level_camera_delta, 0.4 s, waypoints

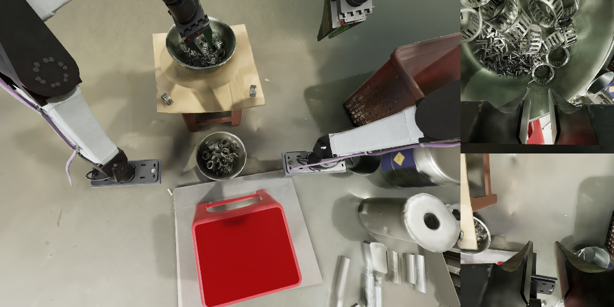R 267 332 416, -12 90 43, 96 0 28, 28. L -53 396 419, 30 93 23, 88 -36 31, 23. Camera 740, 4 97 25, 100 -4 0

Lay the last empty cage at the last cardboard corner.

L507530500490500500501
